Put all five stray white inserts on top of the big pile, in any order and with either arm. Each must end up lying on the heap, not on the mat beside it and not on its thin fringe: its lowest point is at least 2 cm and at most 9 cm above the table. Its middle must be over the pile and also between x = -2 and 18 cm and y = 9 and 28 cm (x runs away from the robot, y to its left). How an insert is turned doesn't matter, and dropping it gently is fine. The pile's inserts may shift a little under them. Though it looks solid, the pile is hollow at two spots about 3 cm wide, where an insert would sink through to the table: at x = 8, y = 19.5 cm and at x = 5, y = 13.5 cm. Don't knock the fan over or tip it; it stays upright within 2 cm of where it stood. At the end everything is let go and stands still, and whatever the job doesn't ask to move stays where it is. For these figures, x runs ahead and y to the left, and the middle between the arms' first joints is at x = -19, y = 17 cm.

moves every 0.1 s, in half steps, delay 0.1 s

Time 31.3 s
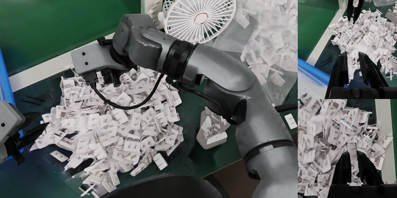C576 R475671305459590484469503595014e530617286 L450656281554562557572500431021e434628210

R498510499503498497514
R498506499503496497509
R500504500503496497505
hold
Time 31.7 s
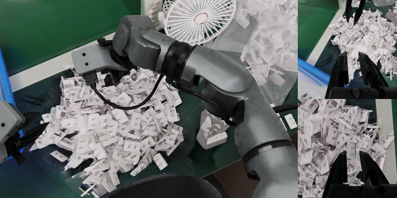C576 R475672306459590484469503595023e529618286 L450656281554562557572500431021e434628210

R496502499
hold
hold
hold
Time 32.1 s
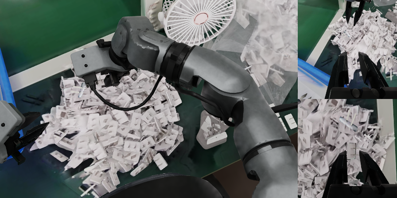C576 R475672305460590485468502595023e529617286 L450656281554562557572500431021e434628210

R500488500
R498476499
R498466499
R501468498
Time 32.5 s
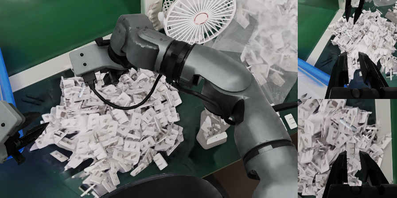C576 R474669306461591486467500594023e529616286 L450656281554562557572500431021e434628210

R506472489
R511474483
R513474477
R512478473
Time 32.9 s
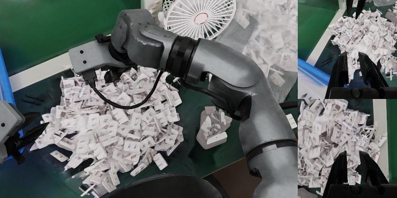C576 R476664304461591486467501594023e532614288 L450656281554562557572500431021e434628210

R512480474
R512480474497502501524
R513478475497502501524
R513478475497502503515
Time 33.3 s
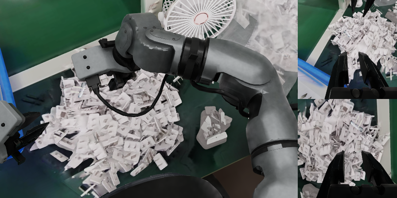C576 R479661300462591485467501594044e536613289 L450656281554562557572500431021e434628210

R515478476
R512480479
R507486486
R500494494
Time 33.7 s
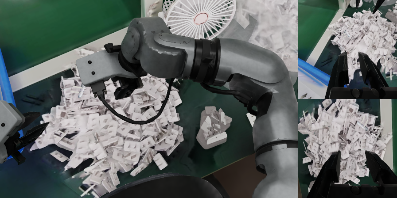C576 R481658297461591485466501594046e539612289 L450656281554562557572500431021e434628210

hold
hold
hold
R502500501499504504500e505506498
R507504505495508507500e514514497
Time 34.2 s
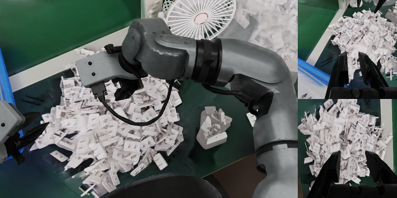C576 R481658297460591485467501594046e541614289 L450656281554562557572500431021e434628210

R514506509491512512500e526526493
R523508519487518517500e539536487
R536510528490522522500e553542479
R552512538492528523500e564546470
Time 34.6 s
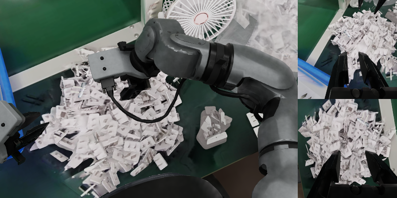C576 R486661299452586482478508597046e547619286 L450656281554562557572500431021e434628210

R571514545494532521500e571544462
R586516549499536519500e573542452
R607518550504538512500e576534445
R619516546508536507500e573524442
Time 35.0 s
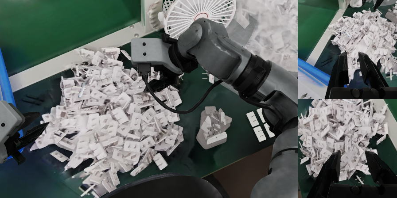C576 R501667305441580490500512599046e559626278 L450656281554562557572500431021e434628210

R630514541511534500500e569514440
R631510531513530494500e562506442
R624506522512526490500e554500445
R610500515513520488500e544494455
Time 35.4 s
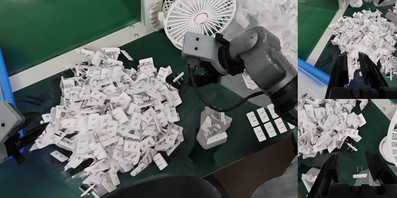C576 R525671310443582506521508598046e570629268 L450656281554562557572500431021e434628210

R586498508510514489500e532492465
R557496506508508490500e521494478
R526496503504502495500e510496489
R511498500
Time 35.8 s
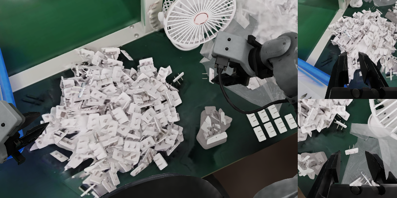C576 R535671312447584513528502596046e575628263 L450656281554562557572500431021e434628210

R508500496
R508502496
R508502495
R507502494
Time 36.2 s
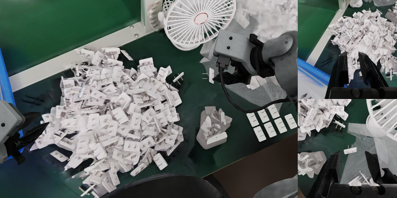C576 R536670312447584513528502596046e575628263 L450656281554562557572500431021e434628210

R504502495
hold
hold
hold
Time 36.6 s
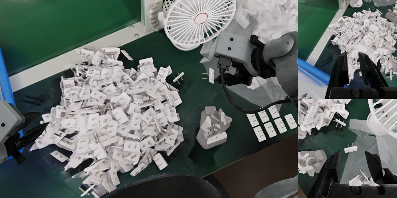C576 R536671312448584513527502596046e576628263 L450656281554562557572500431021e434628210

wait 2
R502510501501494498500
R503520499501488498500
R503528499500486500500
R501526498500486500500
R498518499499490502500
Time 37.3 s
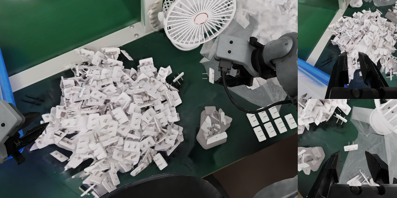C576 R537674311448585510521502598046e575628263 L450656281554562557572500431021e434628210

R496516499500492500500
R494516500499492502500
R494516500500490500500
R496514500500492500500
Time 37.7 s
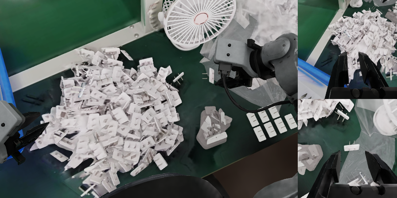C576 R537676311447585507516501599046e574629263 L450656281554562557572500431021e434628210

R494514498
R492514499
R492512499
R491512501
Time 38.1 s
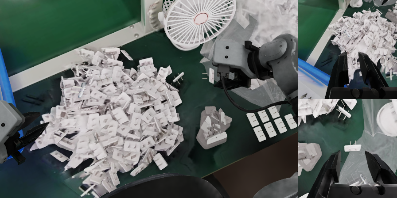C576 R536679311447585506514502599046e573630264 L450656281554562557572500431021e434628210

R493510502
R493510502
R493510502
R491510501
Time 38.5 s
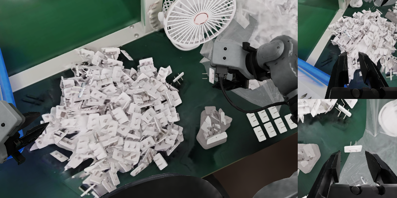C576 R536680311447585506514502599046e573630264 L450656281554562557572500431021e434628210

R491512501
R493510502
R493510502
R493510502
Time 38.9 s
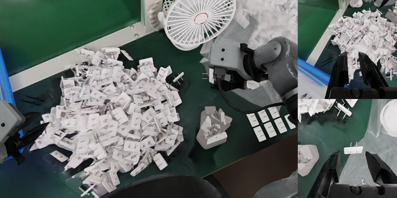C576 R535682311447585506514502599046e572631264 L450656281554562557572500431021e434628210

R491512501
R493508502
R494504500
R494502500
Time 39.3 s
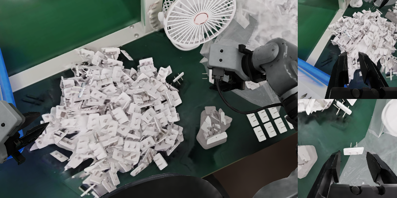C576 R535683311447585506514502599046e571632264 L450656281554562557572500431021e434628210

R494502500
R496502500
R496502500
R496500500
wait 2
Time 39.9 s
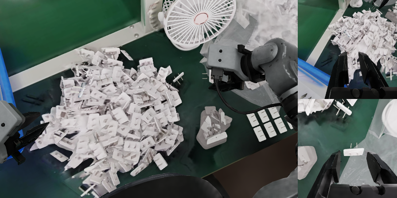C576 R534683311447585506514502599046e571632265 L450656281554562557572500431021e434628210

hold
R500500500500500500494
R500500500499500502494
R500500500499500502488
R500500500500500500488
R500500500500500500488
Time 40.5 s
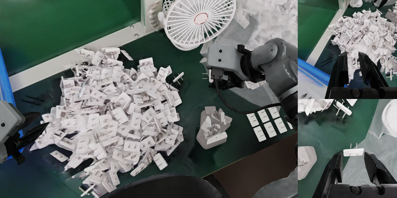C576 R535683311447585506514502599032e571632265 L450656281554562557572500431021e434628210

R500500500500500500488
R500500500500500500488
R500500500500500500488
R500500500500500500494
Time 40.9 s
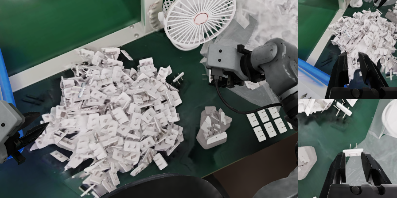C576 R534683311447585506514502599027e571632265 L450656281554562557572500431021e434628210

R500500500500500500494
R503488499500500500494
R504476500500500500504
R506466500
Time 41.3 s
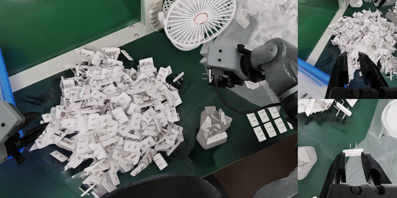C576 R535682311447585506513501599027e572631265 L450656281554562557572500431021e434628210

R507464498
R505472498
R503484499
R503492499
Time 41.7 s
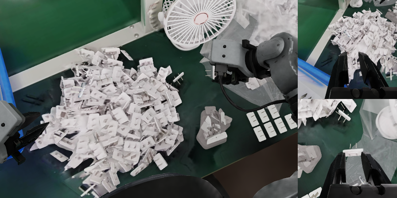C576 R535677311447585506513501599027e573630264 L450656281554562557572500431021e434628210

R503496499
R503496499
R504500500
hold
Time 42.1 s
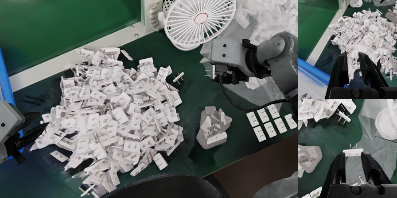C576 R535677311447585506513501599027e573629264 L450656281554562557572500431021e434628210

hold
hold
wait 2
R494490498
R488482498
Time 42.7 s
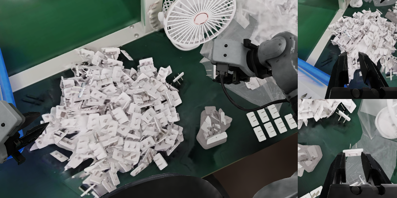C576 R536676311447585506514501599027e574629264 L450656281554562557572500431021e434628210

R478478496
R472482496500498500500
R467484496
R465488496
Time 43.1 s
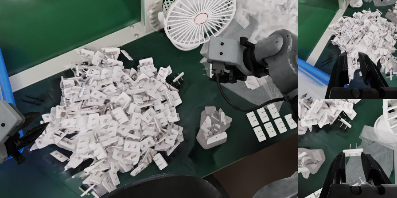C576 R532673311447585506513501599027e573629265 L450656281554562557572500431021e434628210

R464490493500496500500
R463488495
R472492496
R472494496
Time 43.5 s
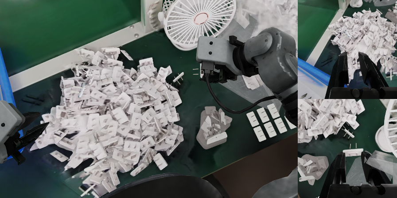C576 R526671310446584505511502599027e572629267 L450656281554562557572500431021e434628210

R472496496501498498500
R465494498
R465494498501496498500
R465494496
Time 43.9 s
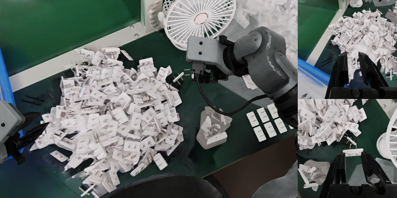C576 R521669309446584504510502599027e569630269 L450656281554562557572500431021e434628210

R465496496
R463494495
R463494497503498499500
R473496499
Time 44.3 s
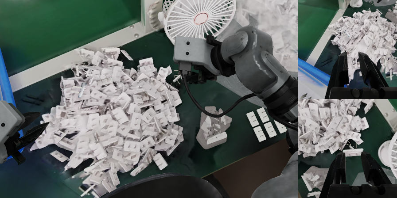C576 R515668308446584503509503600027e566630271 L450656281554562557572500431021e434628210

R473498499
R471498498503498499500
R465496498
R465496498503496499500
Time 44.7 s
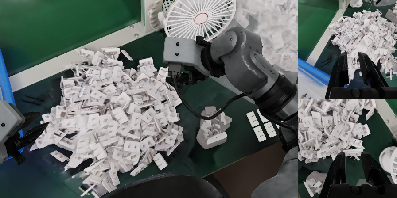C576 R511668308446584502508503600027e564631273 L450656281554562557572500431021e434628210

R463496497
R463498497
R463498497501498498500
R463498497
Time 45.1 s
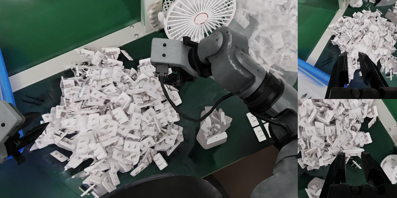C576 R505667307446584501506503600027e560631275 L450656281554562557572500431021e434628210

R473498499503498499500
R475502499
R470502500503496499500
R462502499
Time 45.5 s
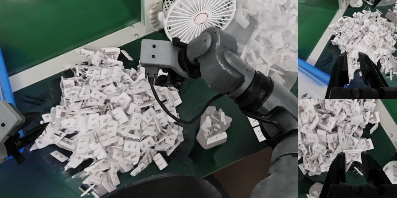C576 R500667306446584500505503600027e556632276 L450656281554562557572500431021e434628210

R464504499
R464504499
R468502499503498497500
R477506500
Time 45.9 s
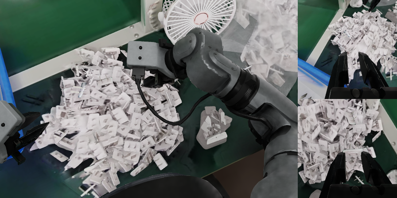C576 R494668305446584499504504600027e552632277 L450656281554562557572500431021e434628210

R482508502
R485508501
R487504501
R489500502506498500514
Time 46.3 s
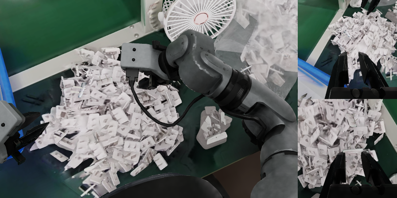C576 R493669305447585499504504600027e550632278 L450656281554562557572500431021e434628210

R490498503504498500509
R491498501504498501505
R491498501
R491496501
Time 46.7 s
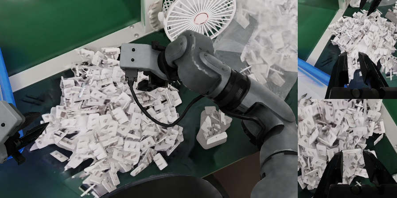C576 R492669305447585499504503600037e550633278 L450656281554562557572500431021e434628210

R495498502
R497498501
hold
R498486499
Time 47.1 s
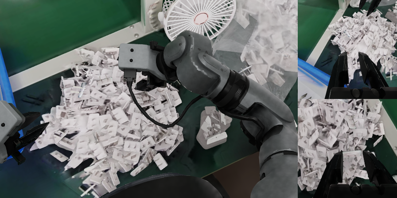C576 R492669305447585500504502600036e549632278 L450656281554562557572500431021e434628210

R498476499
R500468500
R503470499
R507470498498500499508
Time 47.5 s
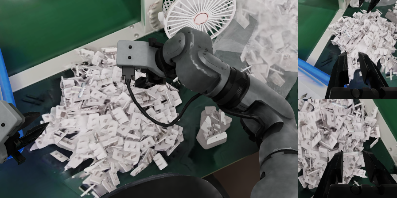C576 R491664306447585502504500600036e549631279 L450656281554562557572500431021e434628210

R513470499498500499508
R515472499498500499505
R510482497
R505490498
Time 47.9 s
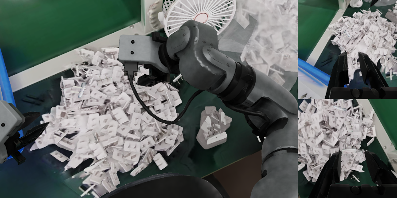C576 R493660306447585502503500600043e550628281 L450656281554562557572500431021e434628210

R501496498
hold
hold
hold
R502500501e503500499
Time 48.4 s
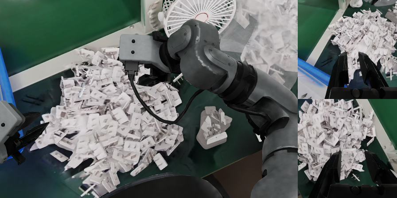C576 R493660306447585501503500600043e551628281 L450656281554562557572500431021e434628210

R506502502499504502500e507500498
R509506505e511500498
R512510507500508504500e519500494
R513514505500510504500e524500494
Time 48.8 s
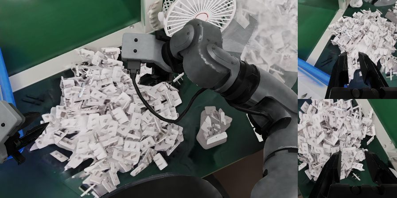C576 R495660307446584502506501600043e552628280 L450656281554562557572500431021e434628210

R517516506500514506500e529498491
R518516504502514507500e531498490
R522516504502518507500e535496487
R522514504502520507500e535494487
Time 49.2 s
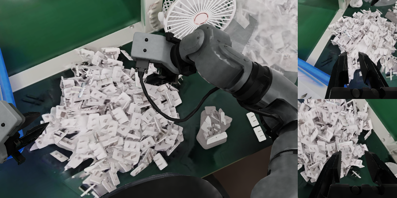C576 R499664308445583508515500599043e557627279 L450656281554562557572500431021e434628210

R525512503500522506500e535492485
R527512501500524506500e537492486
R530510498498526506500e538490484
R533508497498528506500e537488482
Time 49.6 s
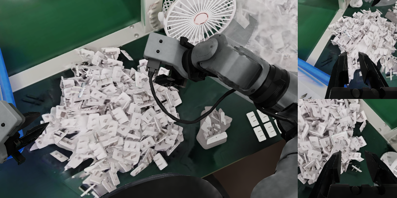C576 R505666309446582517530500595043e564626277 L450656281554562557572500431021e434628210

R534506495497530503500e534486483
R536506494497530501500e532486482
R536506494496528499500e530486483
R537506492496528499500e527486484
